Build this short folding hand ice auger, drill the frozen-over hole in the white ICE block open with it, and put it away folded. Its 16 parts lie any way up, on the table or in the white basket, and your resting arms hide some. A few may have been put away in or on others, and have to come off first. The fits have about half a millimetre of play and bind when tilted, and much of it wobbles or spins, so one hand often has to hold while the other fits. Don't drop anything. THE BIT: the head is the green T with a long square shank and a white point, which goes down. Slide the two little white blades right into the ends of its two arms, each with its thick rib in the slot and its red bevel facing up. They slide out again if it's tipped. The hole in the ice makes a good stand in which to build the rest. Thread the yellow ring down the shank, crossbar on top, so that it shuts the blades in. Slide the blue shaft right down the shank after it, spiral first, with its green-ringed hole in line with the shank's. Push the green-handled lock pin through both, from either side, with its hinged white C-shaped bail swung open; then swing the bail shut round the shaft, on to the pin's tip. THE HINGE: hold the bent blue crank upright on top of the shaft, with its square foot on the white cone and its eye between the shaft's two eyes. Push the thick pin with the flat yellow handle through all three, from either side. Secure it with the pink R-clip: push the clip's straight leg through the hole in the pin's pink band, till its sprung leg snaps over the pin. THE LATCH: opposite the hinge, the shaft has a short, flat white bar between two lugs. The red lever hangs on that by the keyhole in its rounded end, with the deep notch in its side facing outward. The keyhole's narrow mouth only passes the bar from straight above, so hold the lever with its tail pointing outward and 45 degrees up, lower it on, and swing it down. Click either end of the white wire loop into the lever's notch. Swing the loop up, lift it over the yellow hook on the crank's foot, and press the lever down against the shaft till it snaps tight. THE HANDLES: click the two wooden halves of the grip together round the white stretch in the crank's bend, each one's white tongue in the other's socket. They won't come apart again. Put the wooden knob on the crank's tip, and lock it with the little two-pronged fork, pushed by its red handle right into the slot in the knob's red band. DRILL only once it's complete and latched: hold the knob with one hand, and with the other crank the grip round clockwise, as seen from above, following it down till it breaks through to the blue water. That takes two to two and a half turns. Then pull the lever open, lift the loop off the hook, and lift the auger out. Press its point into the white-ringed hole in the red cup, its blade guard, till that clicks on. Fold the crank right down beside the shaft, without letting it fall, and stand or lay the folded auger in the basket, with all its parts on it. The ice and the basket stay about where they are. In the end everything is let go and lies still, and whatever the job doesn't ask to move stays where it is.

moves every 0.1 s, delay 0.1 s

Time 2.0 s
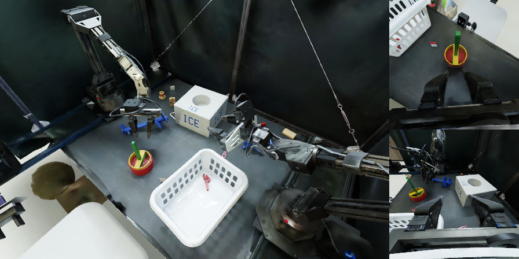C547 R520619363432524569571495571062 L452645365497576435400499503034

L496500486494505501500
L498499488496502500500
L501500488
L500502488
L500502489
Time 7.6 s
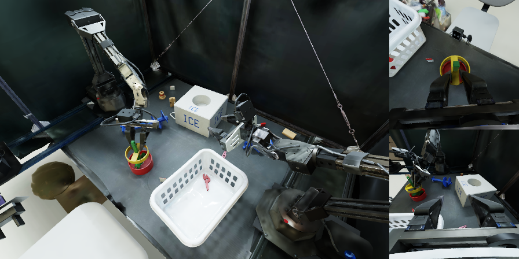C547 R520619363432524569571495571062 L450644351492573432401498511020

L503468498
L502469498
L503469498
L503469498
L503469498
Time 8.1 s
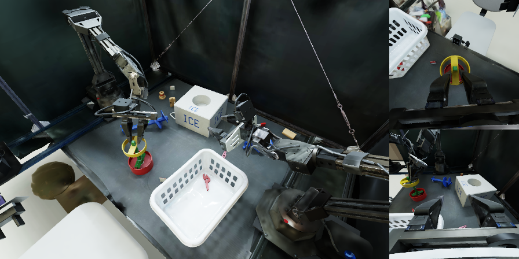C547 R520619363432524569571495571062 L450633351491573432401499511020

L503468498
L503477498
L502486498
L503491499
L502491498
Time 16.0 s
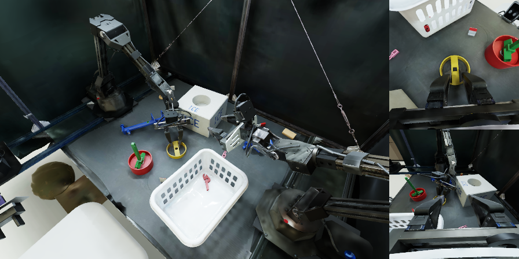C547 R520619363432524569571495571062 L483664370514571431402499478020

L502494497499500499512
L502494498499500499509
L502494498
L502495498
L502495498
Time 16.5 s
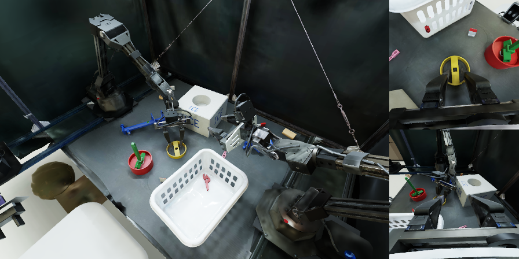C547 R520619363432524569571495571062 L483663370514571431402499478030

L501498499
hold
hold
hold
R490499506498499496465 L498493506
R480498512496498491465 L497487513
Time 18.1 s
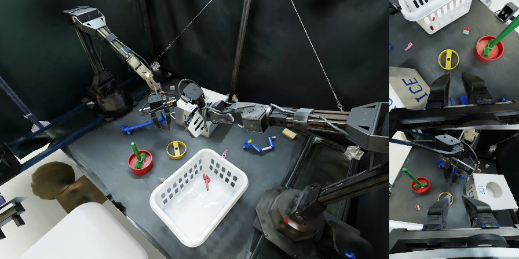C547 R494622369439560552555486582028 L473648379526577442405508468019

R461493487495490492500 L486507513508493496500
R465493487496491493500 L488507511506494496500
R465494484496490494500 L489506508505495495500
R463493481496489494500 L490506508504494495500
R467493482496490494500 L490506506503496495500
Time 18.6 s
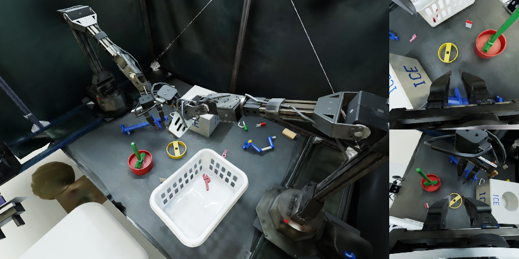C547 R478625363443574536540487591028 L467648382537580453411517458019

R467495480496489494500 L491505503501497495500
R466496477496488494500 L491503501500497494500
R468496478496489495500 L491503500499497495500
R468499477496489496500 L490502496498499495500
R467502477497489497500 L489503494497500495500
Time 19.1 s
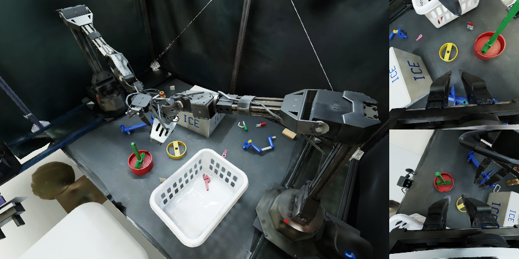C547 R466629354449584520524491597028 L463646382547575454416523452019

R469502478497490497500 L489502493496500495500
R471508484498493499500 L485500488494502496500
R473512492499495501500 L481499484492503496500
R481504496501497502500 L474500478489505498500
R488493498502498503500 L470500475487507500500
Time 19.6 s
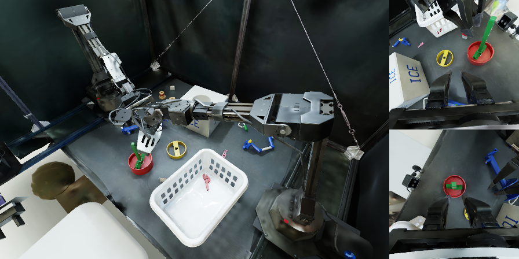C547 R456640348454588510513496599028 L457643377552566445417523450019

R492485498502499504500 L467503474488509504500
R493483498502499504500 L467505473490511505500
R494484499502499504500 L471508477494512503500
R494484499502499503500 L472515477498513504500
R494485499501499503500 L476521478499511506500
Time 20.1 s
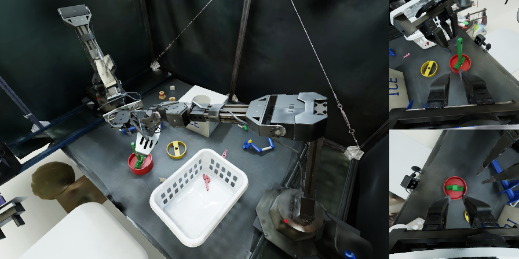C547 R454640348454588510512496599028 L445641365542555428411510455019

R497488499 L480522479500509506500
R499491500 L484518481500508505500
R499494499 L490514487500505504500
R500497499 L494513490501504503500
L497514490501503502500
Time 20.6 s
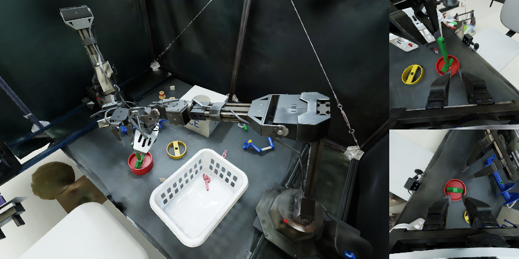C547 R453637348452587510511495599028 L439646358531556423407503464019

L496515490501503502500
L497514490501502502500
L497513491
L498512492501502501500
L497512493501502502500
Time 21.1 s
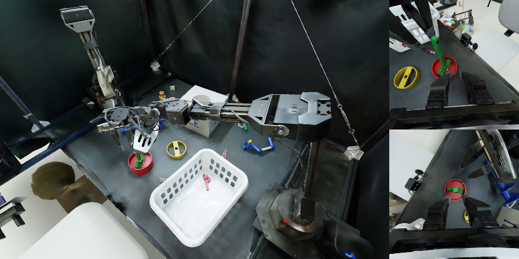C547 R453637347452587510512495599028 L438649354529557423406502466019

L498512494
L498510496
L498509498
L498507499
L498508499
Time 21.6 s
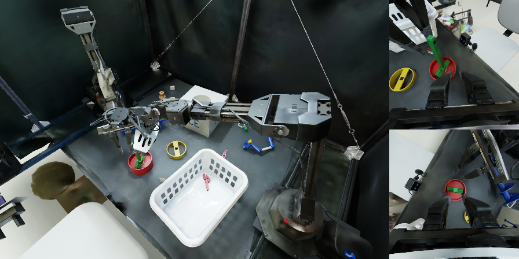C547 R453637347452587510512495599028 L438650352528557423406501467019

L498508499
L499507499
L499505499
L499504500
L499502500
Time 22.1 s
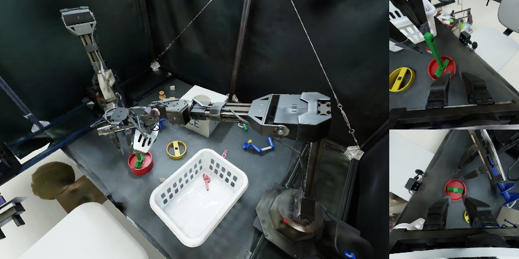C547 R453637347452587510512495599028 L437652352527558423405500467019

hold
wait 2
R496505502498500500500 L501506496
R494508504497500501500 L502512493499500499500
R493509505497500501500 L502511492
R493512507 L503507492
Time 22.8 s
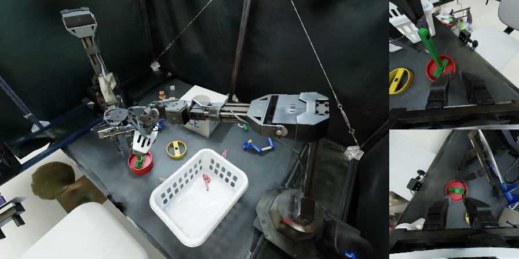C547 R452637346451587507510497599028 L437655351527557423405501468019

R493513508 L503506492
R493512507 L503505492
R495508506 L502502494
R496509506 L502502495
R495509507 L502503495
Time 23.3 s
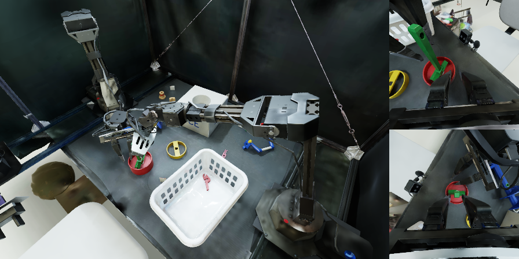C547 R450641347451587507510498599028 L438657348527557422405501468019

R494511506 L502503494
R495510506 L502503494
R496507505 L501501496
R497504504 L501500498
R498503504
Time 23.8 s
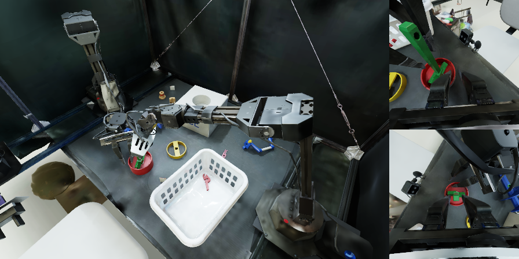C547 R449643348451587507511498599028 L439659346527557422405501468019

R498503504
R499503504
R499502503
R500501502
hold
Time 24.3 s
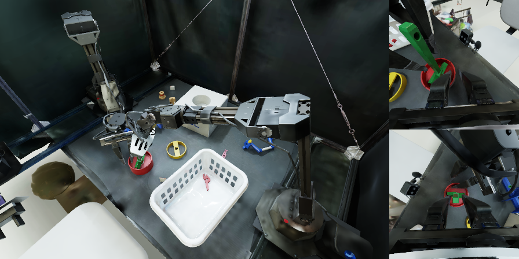C547 R448644348451587507511498599028 L439659346527557422405501468019

hold
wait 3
R500501500500500499472 L500500500500500500481
R500501500500500499472 L500500500500500500481
R500500500500500500486 L500500500500500500493
R500500499500500500490
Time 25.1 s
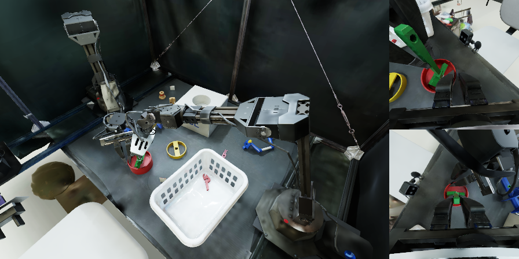C547 R449644349451587507511498599011 L439659346527557422405501468004

R500500500500500500490
R500500500500500500490
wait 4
R500497500
R500494500
R500493500
R500491500
R500488500
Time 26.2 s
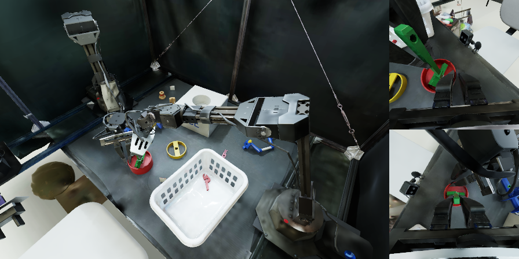C547 R449644349452587507511498599011 L439658345527557422405501468004

R499488500
R499486501 L499501501
R499484500 L499501501
R499484500 L498502501
R498482501 L498502501
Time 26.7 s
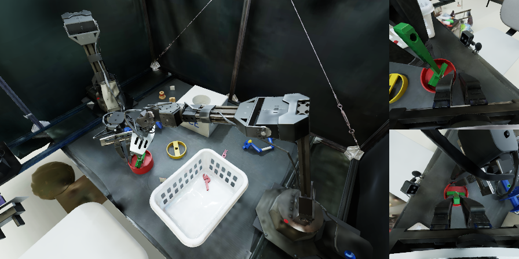C547 R449643348453588506510499599011 L440658345527556422405501468004

R498479501 L498503501
R498479501 L498503502
R498482501501500503490 L497504502
R497482501501500503490 L497504502
R497482502501500503490 L497504502
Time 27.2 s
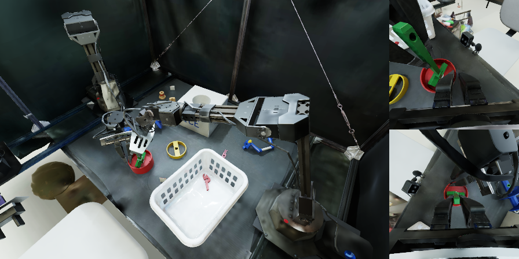C547 R449642348454589506510499599011 L440657345528555421405501468004

R497482500501500504490 L497504502
R497483501501500504490 L496505502
R497484501501500503490 L496506502
R497485500502500503490 L497506503
R497487501501500503490 L497507503
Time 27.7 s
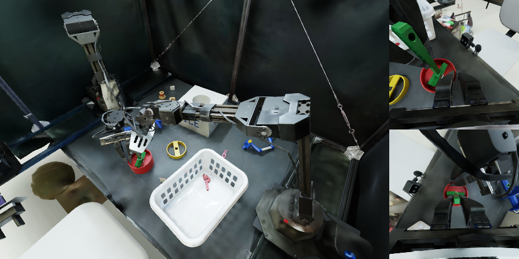C547 R449641348454588505510499599011 L440656345528555421405501468004

R497489501501500503490 L496508504503501501497
R498491501 L496510504503501501497
R500500500500500500490 L497510505503500502497
R500500500 L496512505504500502497
L496512505504500502497
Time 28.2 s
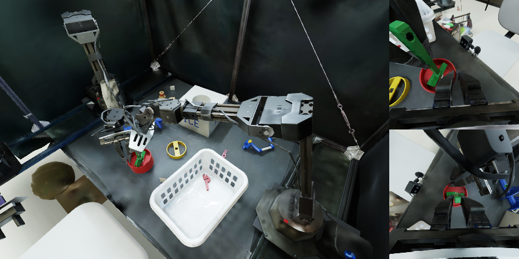C547 R449639348453588506511499599011 L440655344528553420405502468004

L496512505504500502497
R499500501500497499490 L496512505504500502497
R498499501499493498490 L496512505504500502497
R497501501499491498490 L496513506504500502497
R496504502498491497490 L495515507504500502497
R496507503497492497490 L495517508505500503497
R496509503497492497490 L495517508505500503497
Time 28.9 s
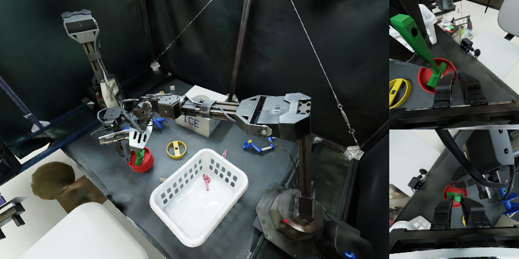C547 R449637347454589500499499600011 L441653343529551419405502468004

R497510503498499497490 L494518509506500503497
R498510503499506498490 L495518509506500503497
R498510504499510499490 L495518508506500503497
R499510503500511499490 L495517508505500503497
R499509502500512499490 L495517508505500503497
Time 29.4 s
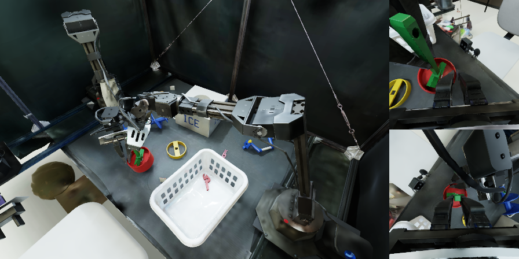C547 R448636348456590501502500600011 L441654343528552419405503469004

R501509502501512498490 L496517508505499503497
R502508502501512499490 L497516509505499503497
R503508502501511499490 L497515508504499503497
R503507501501507499490 L497515508504499503497
R506518498499502495490 L499507504
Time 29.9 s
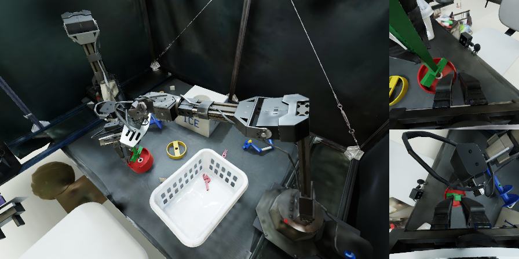C547 R446633349454588510519499598011 L440657344527555421405502469004

R507529495498500493490 L500502502
R506529494498499493490
R506529494498499493490
R506529494497500493490
R506528495497500494490
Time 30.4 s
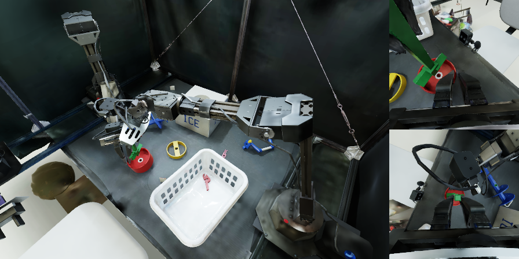C547 R446632350453587512521497598011 L439659346526557422405501469004

R505522496498500495490
R503514498499500497490
R501507499
R501504499
hold
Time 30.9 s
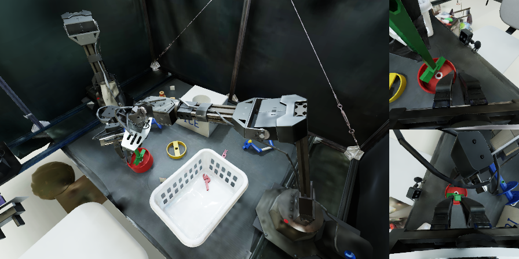C547 R447637349457590511521498598011 L439659346526557422405501468004

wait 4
R501494500 L501500500498500502497
R503487499 L502500501495500504497
R503483499 L502501501495500504497
R501478500 L501502502496500504497
R499474501501499503490 L501503502497500504497
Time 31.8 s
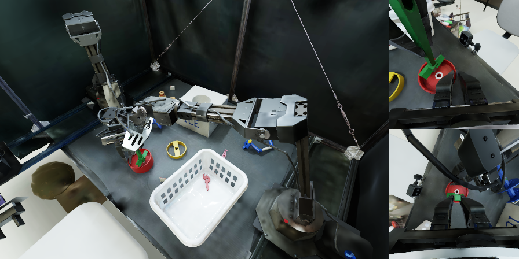C547 R450638348460591509521499598011 L440659346525554419405495468004

R496475502502500504490 L501503502498500503497
R496474503502500504490 L501504503499500502497
R496474503502500504490 L501504502498500502497
R496473502502500504490 L501503502498500503497
R497473502502500504490 L501504503498500504497
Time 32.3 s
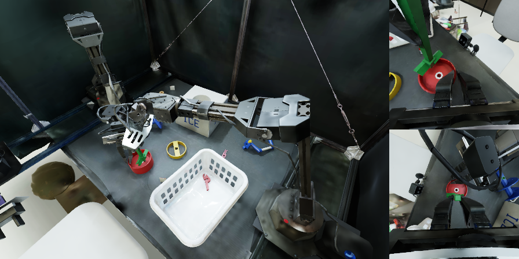C547 R450635347461592509521499598011 L440659345522551417405491469004

R497475502502500504490 L501504503499500503497
R496478502502500504490 L501505503
R495480503502500505490 L500505504
R495481502502499504490 L500505504
R495481502502499504490 L500505504
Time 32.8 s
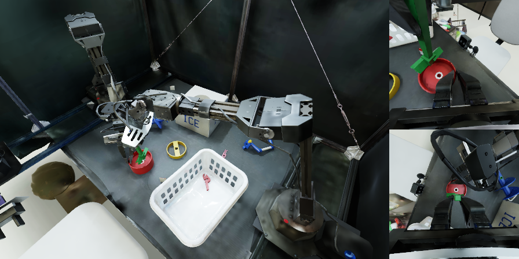C547 R451633347461592509521499598011 L440658345521549415405488470004

R495481503502500504490 L500505503
R497486502502500503490 L500505503
R498492501 L501504503
R499496501 L501504503
R499498500 L500504502
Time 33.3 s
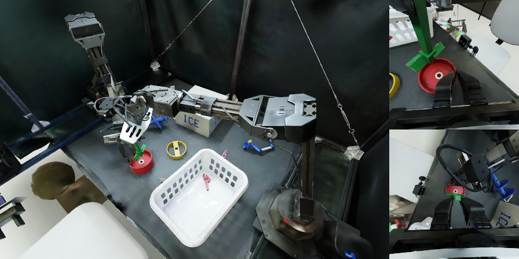C547 R450628348458590511521498598011 L440658345521549415405488470004

L500504502
L500504502
L500504502501499501514
L500504502501499501514
L500503502501499500510
L500502501
hold
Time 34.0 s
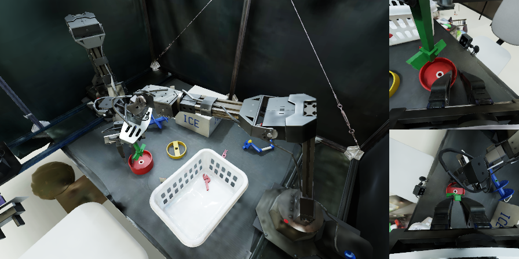C547 R449628348458590511521498598011 L440659346521549416406487469016

L498501500
L498501500
L498501500
hold
hold
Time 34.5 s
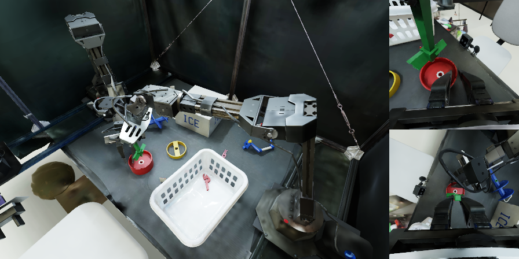C547 R449628348458590511521498598011 L440659346522549416406487468016

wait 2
R502492498
R504484496
R508477501500502502490 L497496509
R510475506501504503490 L495491517
R515472515502507504490 L495488520
